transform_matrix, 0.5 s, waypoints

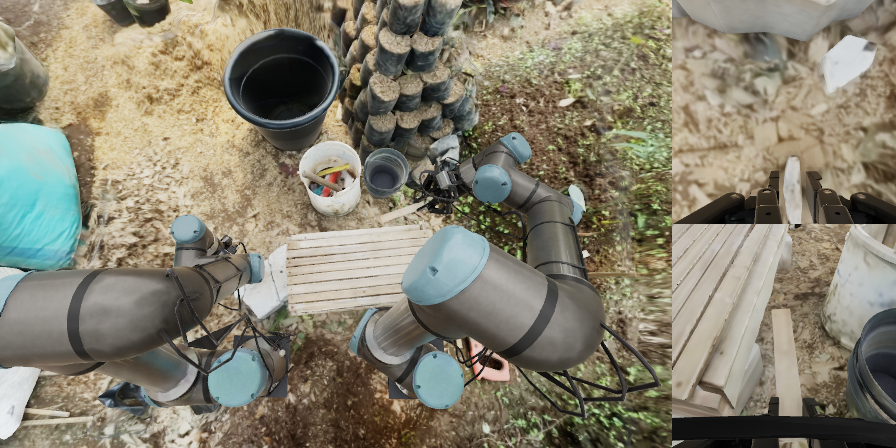R 461 -242 157, -16 54 -83, 96 28 0, 22. L 314 388 7, -7 5 -100, -83 55 9, 25. Camera 117 2 1096, 29 1 -96, 1 -100 0
right matrix: -0.228 0.961 -0.156 0.461 0.796 0.277 0.539 -0.242 0.561 -0.001 -0.828 0.157; gripper: 0.022
left matrix: -0.549 -0.833 -0.073 0.314 -0.836 0.547 0.046 0.388 0.002 0.086 -0.996 0.007; gripper: 0.025

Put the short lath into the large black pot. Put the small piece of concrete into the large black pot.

right matrix: -0.227 0.961 -0.155 0.461 0.796 0.275 0.539 -0.242 0.561 -0.001 -0.828 0.157; gripper: 0.000
left matrix: -0.548 -0.834 -0.071 0.315 -0.837 0.546 0.045 0.389 0.001 0.084 -0.996 0.005; gripper: 0.000
